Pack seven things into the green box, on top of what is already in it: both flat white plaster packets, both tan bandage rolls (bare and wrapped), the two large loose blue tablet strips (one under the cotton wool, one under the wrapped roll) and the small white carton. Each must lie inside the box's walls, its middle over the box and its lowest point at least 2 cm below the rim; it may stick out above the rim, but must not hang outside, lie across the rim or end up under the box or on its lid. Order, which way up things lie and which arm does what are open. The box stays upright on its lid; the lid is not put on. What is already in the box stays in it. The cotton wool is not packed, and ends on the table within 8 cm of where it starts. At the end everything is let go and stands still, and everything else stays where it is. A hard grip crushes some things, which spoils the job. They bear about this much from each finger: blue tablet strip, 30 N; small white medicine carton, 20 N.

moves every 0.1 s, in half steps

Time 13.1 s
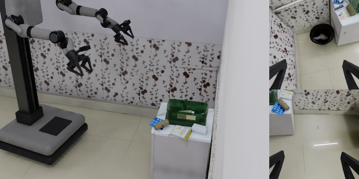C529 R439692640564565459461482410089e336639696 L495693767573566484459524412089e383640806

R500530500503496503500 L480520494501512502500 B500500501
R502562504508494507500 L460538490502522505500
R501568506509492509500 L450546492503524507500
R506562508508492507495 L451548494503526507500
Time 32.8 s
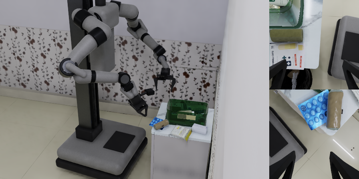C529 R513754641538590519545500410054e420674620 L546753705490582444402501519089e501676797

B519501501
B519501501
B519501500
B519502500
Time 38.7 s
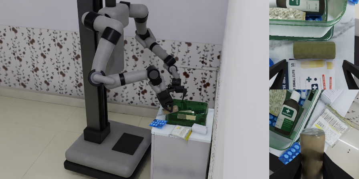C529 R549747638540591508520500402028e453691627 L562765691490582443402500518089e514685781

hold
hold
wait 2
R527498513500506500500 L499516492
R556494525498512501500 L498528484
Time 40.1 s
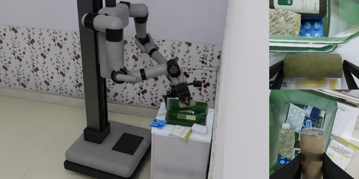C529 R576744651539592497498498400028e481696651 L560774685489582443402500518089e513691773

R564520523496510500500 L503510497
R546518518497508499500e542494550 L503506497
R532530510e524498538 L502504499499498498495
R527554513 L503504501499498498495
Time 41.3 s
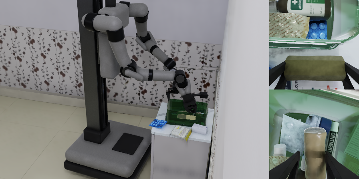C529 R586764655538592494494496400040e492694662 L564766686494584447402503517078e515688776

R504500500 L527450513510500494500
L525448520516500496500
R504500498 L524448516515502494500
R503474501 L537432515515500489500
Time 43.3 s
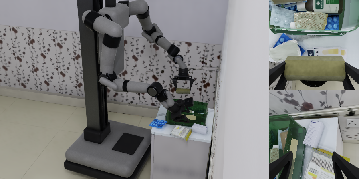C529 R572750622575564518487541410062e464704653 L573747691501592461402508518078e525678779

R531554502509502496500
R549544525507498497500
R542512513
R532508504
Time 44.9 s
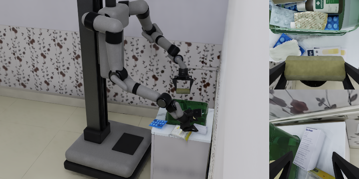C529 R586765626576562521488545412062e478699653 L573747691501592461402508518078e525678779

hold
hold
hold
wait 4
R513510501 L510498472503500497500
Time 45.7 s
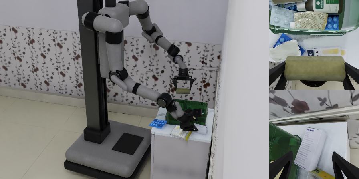C529 R586765627576562522489545411062e479699653 L573748691501593462402508518078e525678778

R526518505498498501500 L523494445507498495500
R531518507 L532484426506498493500
R529512503 L542474422504496490500
R525512503 L539480426505496491500
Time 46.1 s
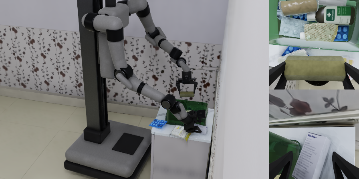C529 R592769630575562522490544411062e486695652 L578747679505595468402510516078e530679766

R521514498 L533486428506498493500
R516512498 L533492428505498491500
R514508498 L534500425505496491500
R512504497 L525504435504496494500
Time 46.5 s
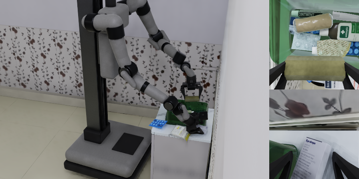C529 R595771630575562522490544411062e492691651 L584748667508596473402513514078e534680751

R507504497 L518524454
R507504497 L517548467
R506504498 L510546483
R504500498502500499495 L501546487
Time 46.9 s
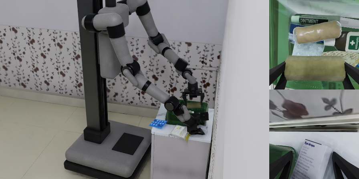C529 R596772630575563522489544411061e495689650 L586757662509596474402513514078e534682742

R501498497502500499495 L507550480
R498500496502500499494 L505552487
R497502497502500499494 L496548491
R497504497502500499494 L501522493499500498514
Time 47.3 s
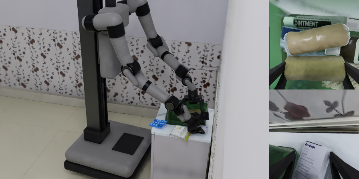C529 R596772630575562522490544411053e495689650 L586766661509596474402513514079e532684737

R498502496500500500494 L503504492499500498513
R499502498500500500494 L503496492498500496508
R500502500500500500494 L504496494
R500502500500500500494 L506470498
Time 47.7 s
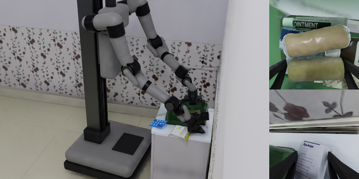C529 R596772630575562522490544411047e495689650 L586766660510596474402514514088e532683737

R497504499500500500494 L506444498
R493494499500500500494 L502430506500504500500
R490484497500500500494 L502430516502506499500
R488488498501502502494 L502446521504506498500
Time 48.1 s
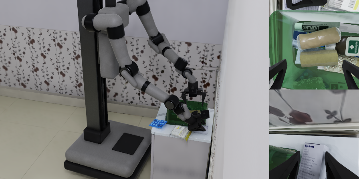C529 R596768629576561522491544411039e491692651 L586752660510596473403515517088e535680743

R473476498499502503494 L494470528504516498500
R464454496497502503494 L487490538506524498500
R466456492497504503500 L488500539506522500500
R460464493496504506500 L487502538506522500500
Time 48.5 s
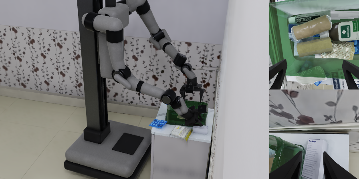C529 R591759627575563520489542410033e481698653 L584749666508596475406516532088e537677750

R461454499496502506500 L485496532504526498500
R463452500 L487498531504524498500
R464452496497504503500 L488502535506524498500
R462448496495504504500 L487502536506526498500
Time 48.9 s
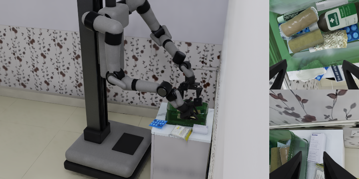C529 R584748626574565517486539409033e474701654 L580749671504597476414516549088e538673757

R462452498495504504500 L488500533506524498500
R478476500 L488498539507528497500
R493500503 L483498544507534497500
R495508504 L484500550507536495500
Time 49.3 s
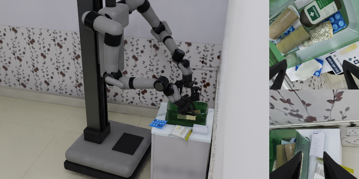C529 R581743625574565514485537408033e471703654 L576749678501598479427515567088e539668764

R497506503 L485500554508536494500
R497504503 L483500553508536494500
R497504503 L483498548508536494500
R499504503 L485498547507536495500
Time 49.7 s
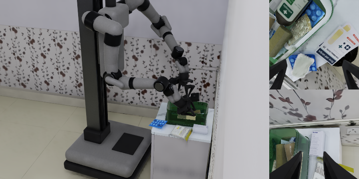C529 R580743625574566514484537409033e470703654 L571749687499599484448513584088e539662771

L486500549507536497500
L487504547508536494500
L489508541508536494500
L488514533507536495500
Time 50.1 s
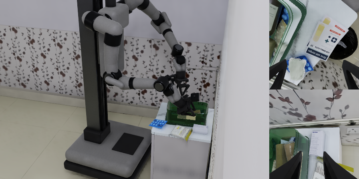C529 R580743625574566514484537409033e470703654 L567751695498599490472509596088e539658774

L493518529505536496500
L497528523507536497500
L500534515507536497500
L500538500505536496500
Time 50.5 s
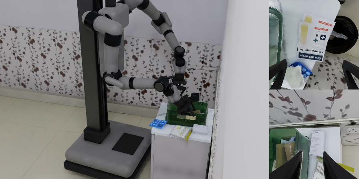C529 R580743626574566514484537409033e470703654 L567757701498600497498503600088e539658772

L495540489503538497500
L498540490502524499500
L497536493500510500500
L495530493
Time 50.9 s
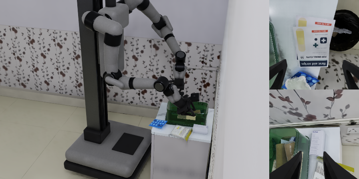C529 R580743626574566514484537409033e470703654 L567764701500600499512501599088e540662767

L495526493498504501500
L500520494
L498516494
L498516494500502500500
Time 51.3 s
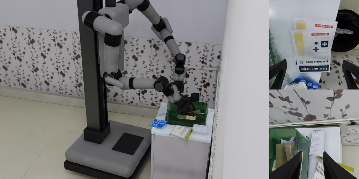C529 R580743626574566514484537409033e470703654 L567768701500600499514501599088e540664766

L498516494
L497516493498504501500
L498512494
L498506496
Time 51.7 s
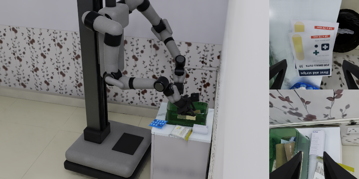C529 R580743626574566514484537409033e470703654 L567770700500600499516501599088e539666764

L498502496
L500500494
L498502494
L498502496
hold
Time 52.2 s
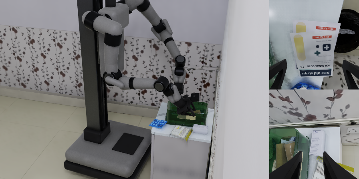C529 R580743626574566514484537409033e471702654 L567770700499600499516502599088e539666764

hold
hold
R500530500503494501513
R498560501506488504513
R497544499505490502508
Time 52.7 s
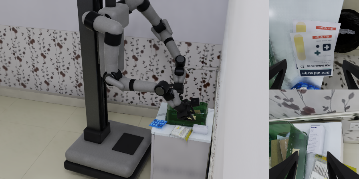C529 R579752626571568519486539409044e471702652 L567770700499600498516502599088e539666764

R504532498502492499514
R514530498501492497513
R508540503503492501508
R504520498
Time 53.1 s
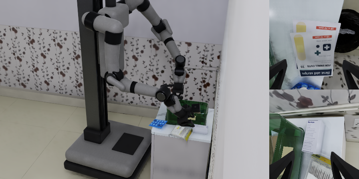C529 R580759627569568523489542410057e473700650 L567770700499600498516502599088e539666764

R511512500
R520510501
R520510502
R520506507
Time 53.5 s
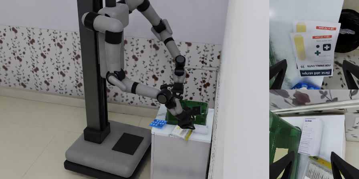C529 R582762627569569523489541409057e475699650 L567770700499600498516502599088e539666764

R519504505
R519504503
R517504504
R517504504
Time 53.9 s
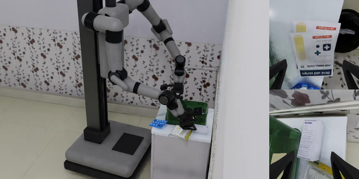C529 R584764627569569523490541410057e478699650 L567770700499600498516502599088e539666764

R513500501
R509496501
R506494500
R506496500
R504496500
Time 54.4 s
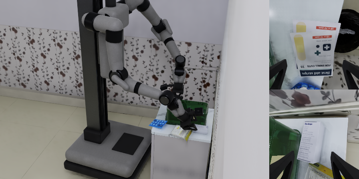C529 R585765628569569523490541409057e479698650 L567770700499600498516502599088e539666764

R504496500
R504498500
hold
hold
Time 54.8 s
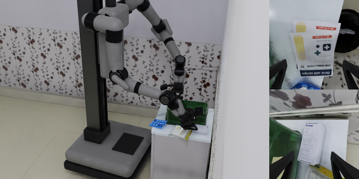C529 R585764628570568523491541409057e480698650 L567770700499600498516502599088e539666764

hold
hold
R516514507
R531526511502498499500
R536528513
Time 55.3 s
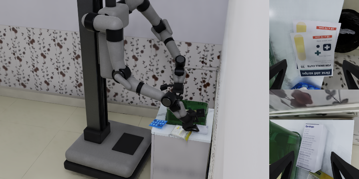C529 R588768630569568525492542409057e484696650 L567770700499600498516502599088e539666764

R536520509
R529512501
R520510502
R513506499
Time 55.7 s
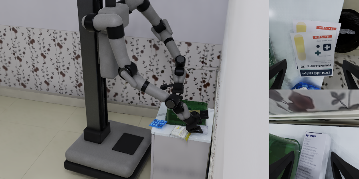C529 R593772631569568525492542409057e492691649 L567770700499600498516502599088e539666764

R508506499
R505504496494502500495
R502504495487502501495
R502502495481502501494
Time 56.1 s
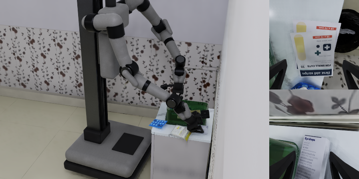C529 R595771631569569521492537407052e493690650 L567770700499600498516502599088e539666764

R497508499481502501494
R496508500490502502494
R496506495496502502494
R498502494496502502494
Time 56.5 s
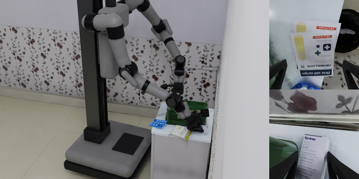C529 R594772632569570518492532405044e492691651 L567770700499600498516502599088e539666764

R498504494496502502494
R498504494498502501495
R496504495
R498502494
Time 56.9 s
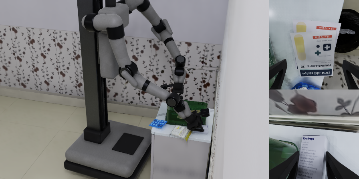C529 R595772631569570517492531405041e492691651 L567770700499600498516502599088e539666764

R496504495
R497504499501502502495
R497504499501500502507
hold
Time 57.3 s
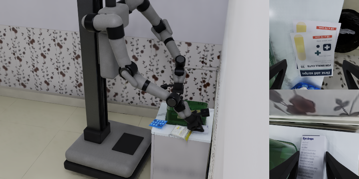C529 R595772631569570516492530405040e492692651 L567770700499600498516502599088e539666764

hold
hold
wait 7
R496490500
R490478498
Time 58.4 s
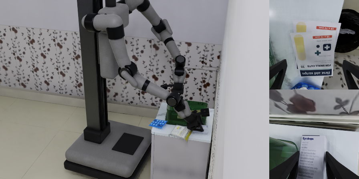C529 R594771631568571517492531405040e490693651 L567770700499600498516502599088e539666764

R473450492497502499500
R459428489498504501500
R450420484496506502500
R445424486497506503500
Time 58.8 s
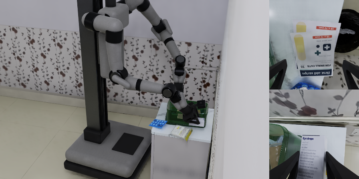C529 R586756628568572514488530405040e478699652 L567770700499600498516502599088e539666764

R446422490
R448418489499504503500
R469452489
R492484490
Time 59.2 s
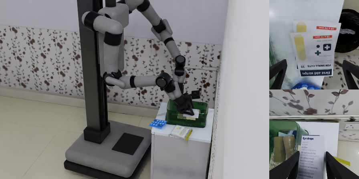C529 R578743627567573513486529405040e471702651 L567770700499600498516502599088e539666764

hold
hold
R501498497
hold
